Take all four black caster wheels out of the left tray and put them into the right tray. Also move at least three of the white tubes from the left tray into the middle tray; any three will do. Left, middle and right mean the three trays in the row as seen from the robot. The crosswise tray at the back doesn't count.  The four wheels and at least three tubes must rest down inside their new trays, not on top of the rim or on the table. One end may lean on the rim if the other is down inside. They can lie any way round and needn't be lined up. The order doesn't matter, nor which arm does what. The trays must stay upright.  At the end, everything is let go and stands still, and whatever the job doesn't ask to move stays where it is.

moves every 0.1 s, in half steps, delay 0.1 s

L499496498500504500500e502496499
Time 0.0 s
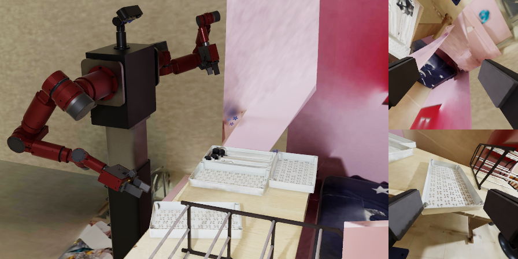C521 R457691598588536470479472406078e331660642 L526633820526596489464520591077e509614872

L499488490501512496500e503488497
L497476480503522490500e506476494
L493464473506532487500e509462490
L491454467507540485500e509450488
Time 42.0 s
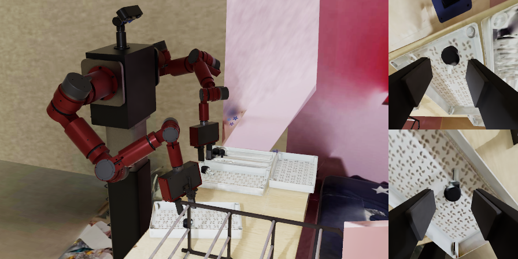C521 R495699579519598495430510429045e426666592 L513699690503599485566509575043e504601762

L504510522506520500500e500490500
L506510528506522500500e498486501
L507510532506524498500e501482502
L511510538508526497500e501482504
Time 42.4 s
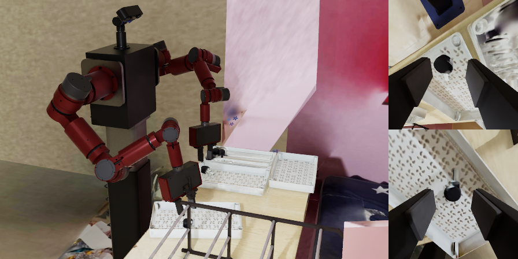C521 R495699579519598495430510429045e426666592 L513702695501599488577506563043e504598762

L515510541508528499500e499482503
L518510545506528500500e499480503
L521510548506528500500e499478504
L524506549506526500500e499480503
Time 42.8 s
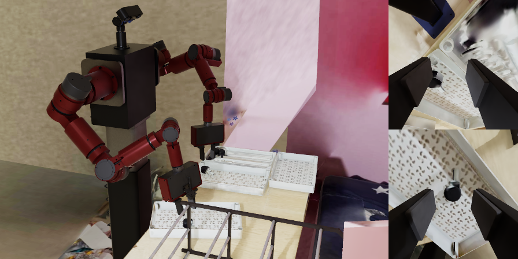C521 R495699579519598495430510429045e426666592 L516704704500600493590503544043e504594762

L526504548506524500500e499478504
L529502551506524500500e499480504
L531500551504522501500e498478505
L532498548504520499500e498478505
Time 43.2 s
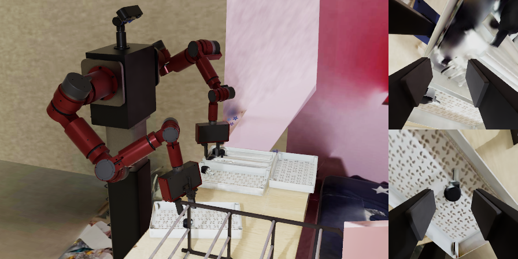C521 R495699579519598495430510429045e426666592 L521705715498600498597502525043e504590763

L533496546502520499500e498480505
L532496544502516499500e498480505
L532494542501514497500e498482505
L529492539501514497500e498482505
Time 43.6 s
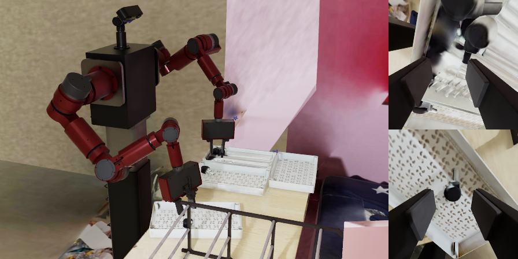C521 R495699579519598495430510429045e426666592 L528705724498600500599502510043e503586764

L527492535501510497500e498484505
L523492528499508498500e499488503
L519494523500506500500e499490503
L514494516500504500500e499494503
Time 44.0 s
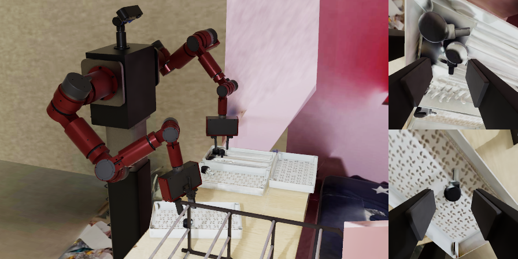C521 R495699579519598495430510429045e426666592 L533704731500600500600500502043e503582765

L508496510e499494503
L501498504e500498500
L500500500
hold
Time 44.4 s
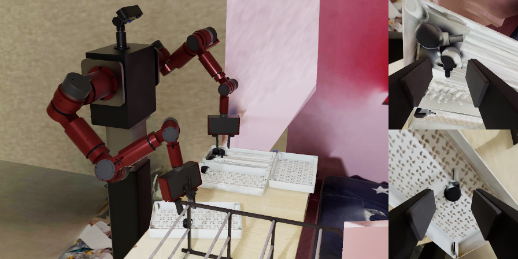C521 R495699579519598495430510429045e426666592 L535703733500600500600500501043e503582765

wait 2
R505500509e501500504
R522504537504500499500e510500511
R541508575506500498500e523496524
R554508610506500498500e534494537
R560508640508498497500e543490549
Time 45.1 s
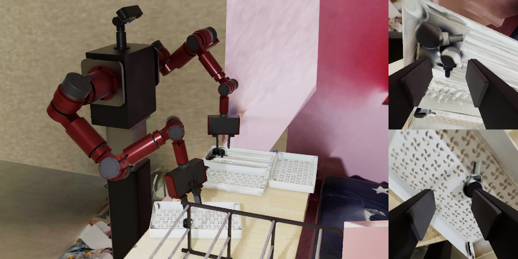C521 R502700591520598498430513430045e430665596 L535703733500600500600500501043e503582765

R562506663508498497500e548486557
R555504680508500497500e551480565
R544502690508500497500e549478572
R529500691506500498500e544474576
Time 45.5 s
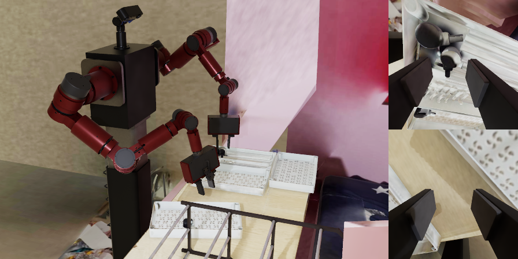C521 R514702628523597504429519432045e440662609 L535703733500600500600500501043e503582765

R515498688506502498500e540472577
R504496675505502496500e533472575
R495496654503502497500e525472570
R488496634501502497500e518474564
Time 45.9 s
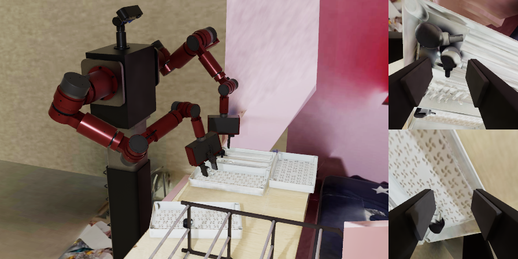C521 R517702666525597508427524436045e448656624 L535703733500600500600500501043e503582765

R487496607501502496500e512478553
R489498576501502497500e507484538
R492500543e504490522
R496500514e500496506
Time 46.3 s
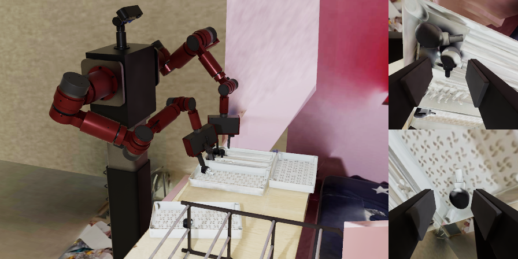C521 R515701687526596508426526438045e450652634 L535703733500600500600500501043e503582765

hold
hold
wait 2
R500508500500500500507 L500508500500502500507
R500516500500500500507 L500514500500502500507
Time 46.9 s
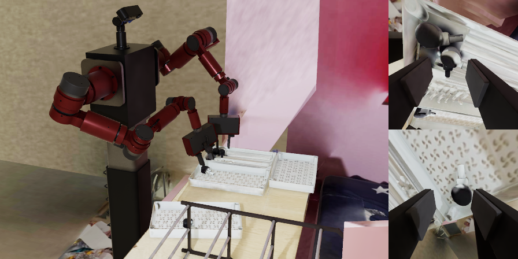C521 R514701688527596509426526437048e451651635 L535703733500600500600500501046e503582765

R498518501 L500514500
R498516501 L500514500
R499514498 L500514500
R499512498 L500512500
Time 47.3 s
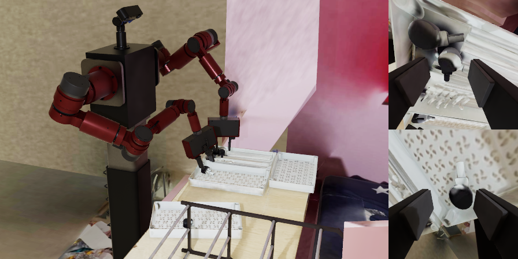C521 R514705688527596509426526438052e450653636 L535706733500600500600500500050e504584765

R498510501e488514508 L500510500500502500500
R498510501e489514510 L500508500
R497510503 L501508502
R500508500 L501508502
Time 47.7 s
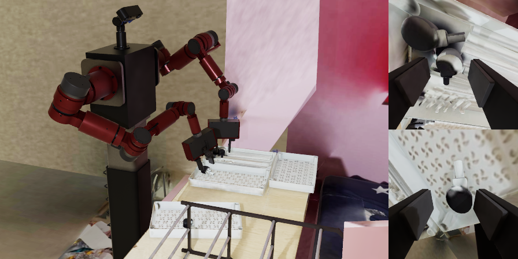C521 R514707688527596508426526437052e448655637 L535708733500600500600500500050e504586765

R500508500 L500506500
R500508500 L500506500
R500506500 L500506500
R498506501 L500504500
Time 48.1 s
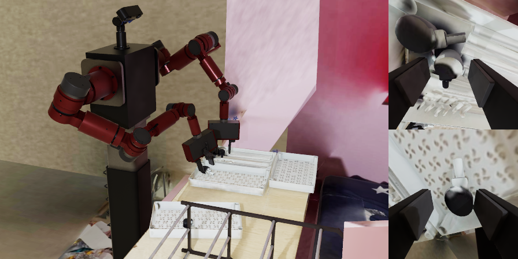C521 R514708688526596509426526438052e448655637 L535710733500600500600500500050e505587765

R498506501 L500504500500502500500
R499504498 L500504500
R499504498 L500504500
R500506500 L500504500
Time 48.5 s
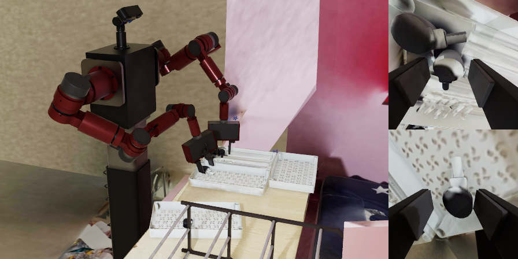C521 R514709688526596508426526438052e447656637 L535711733500600500600500499050e505587764

R500506500 L500504500
R500504500 L500504500
R500504500 L500504500
R500506500 L500506500
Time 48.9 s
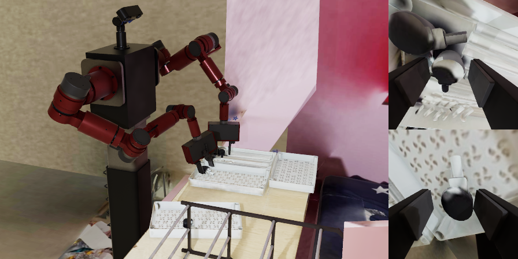C521 R514710688526596509426526438052e447656637 L535711733500600500600500499050e505588764

R500506500 L500506500
hold
hold
hold
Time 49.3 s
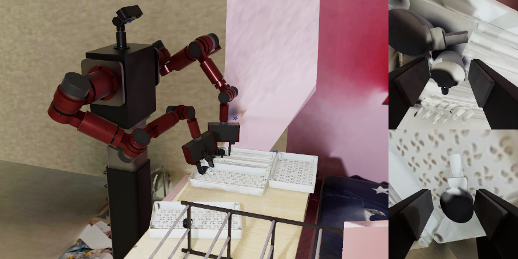C521 R514711688526596509426526438052e447656637 L535712733500600500600500499050e505589764

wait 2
R500500500500500500495 L500500500500502500495
R500500500500500500495 L500500500500502500495
R500500500500500500490 L500500500500500500490
R500500500500500500490 L500500500500500500490
R500500500500500500490 L500500500500500500490
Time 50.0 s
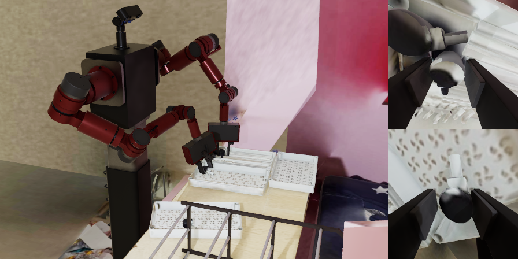C521 R514711688526596508426526437039e447656637 L535712733500600500600500498037e505589764

R500500500500500500490 L500500500500500500490
R500500500500500500490 L500500500500500500490
R500500500500500500495 L500500500500500500495
R500500500500500500495 L500500500500500500495
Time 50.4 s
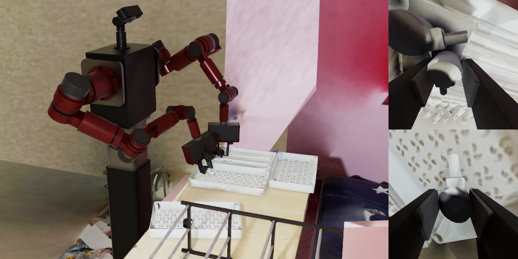C521 R514711688526596508426526437036e447656637 L535712733500600500600500498033e505589764

R500488500500500500495 L500488500500500500495
R500476500500500500505 L500476500500500500505
R501472502 L502470499
R501472502 L502470499
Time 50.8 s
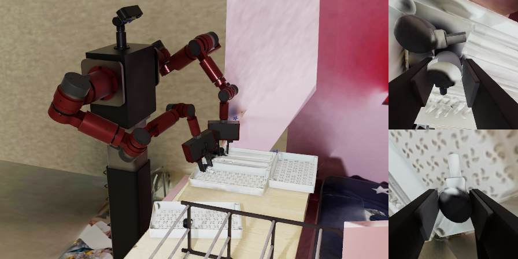C521 R514708688526596508426525437036e448655637 L535709733500600500600500498033e505586765

R501472502 L502472499
R501470502 L502472499
R503470501 L502472499
R503472501 L502470499
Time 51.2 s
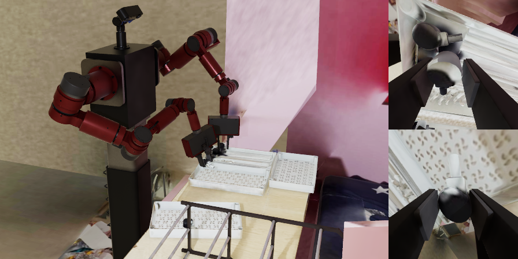C521 R514702688526596508426525437036e449653637 L535703733500600500600500498033e503582766

R501480502 L502480499
R501492502 L502492499
Re496506506
Re496506506
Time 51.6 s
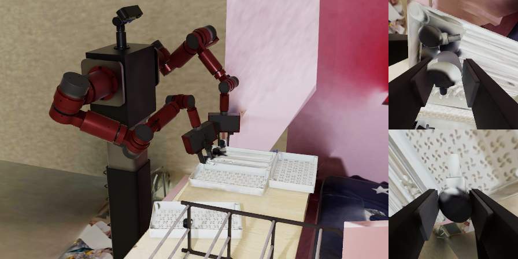C521 R514699688527596508426526437036e450652637 L535700733500600500600500498033e502580766

hold
hold
hold
R500500489e497506492
R502502457503500501500e493516473
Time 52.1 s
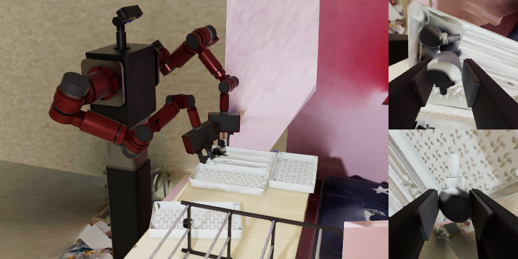C521 R514699688527596508426526437036e449653636 L535700733500600500600500498033e502580766

R502504416506500504500e485530450
R500506375506500506500e474540433
R494508339508502504500e461548420
R484510311506506500500e448552412
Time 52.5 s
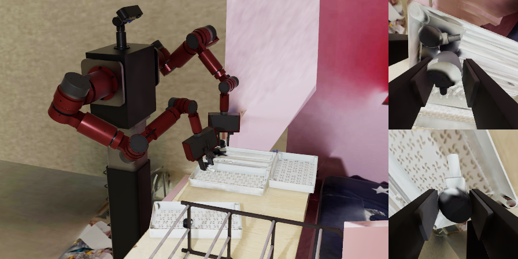C521 R514699666524596512427526437036e445659626 L535700733500600500600500498033e502580766

R468510291502510499500e439548411
R452506286497510499500e432540416
R439502297495512498500e431534425
R435500322494512496500e436526438
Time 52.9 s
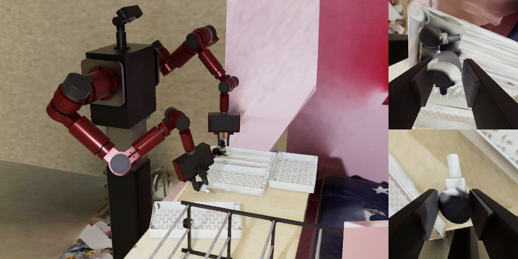C521 R506700622525596511424527441036e433669608 L535700733500600500600500498033e502580766

R441498362495510498500e448518455
R461498420496506499500e470508475
R486498471e488502489
R496500495
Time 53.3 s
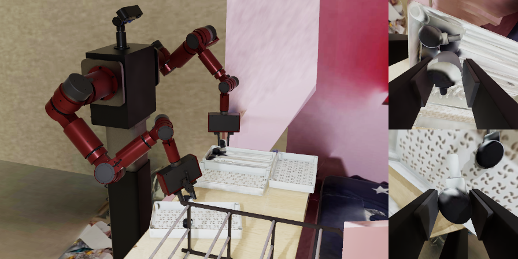C521 R496700598528596506421526444036e423672600 L535700733500600500600500498033e502580766

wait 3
L499502498e499502498
L495502493500498500500e499504498
L490504484500494500500e501506497
L487506475500492500500e502512495
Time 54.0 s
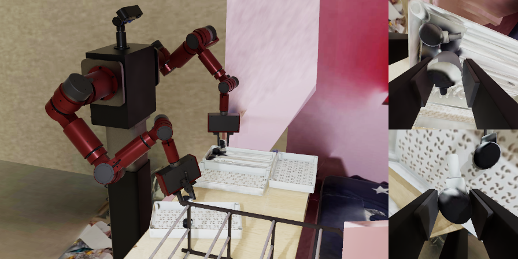C521 R496700598528596506421526444036e423672600 L535700732500600500600500500033e502580766

L482508468498490501500e502514495
L478508461498488501500e502518495
L476508457498486501500e502520493
L474508452496484501500e502522493
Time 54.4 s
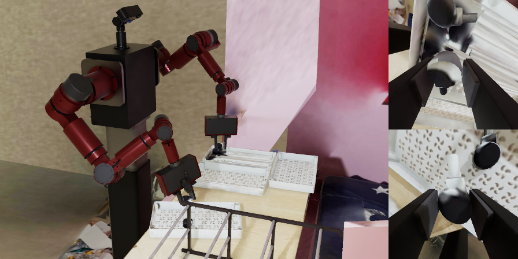C521 R496700598528596506421526444036e423672600 L531701724500600499600500509032e503583765

L471508449496482501500e504524492
L471506447496480501500e504526492
L471502442494478502500e502526493
L470500440492476503500e502526493
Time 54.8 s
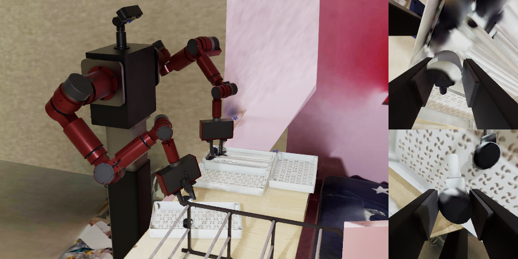C521 R496700598528596506421526444036e423672600 L525702713500600496597501525032e503588764

L471498442492474503500e502526493
L474496444492472501500e502526493
L476494445492470501500e500526494
L479492448492470503500e500526494
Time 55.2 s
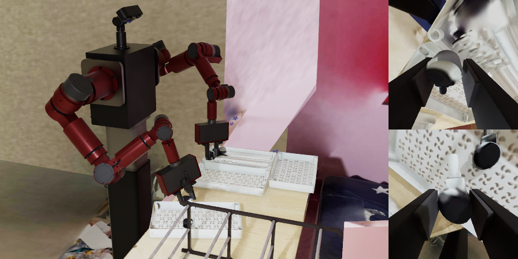C521 R496700598528596506421526444036e423672600 L520701700501599490589504546032e504593762

L481492452491472503500e501524496
L484490455491472503500e501522496
L489490462493472505500e499522496
L490492465493476505500e499518496
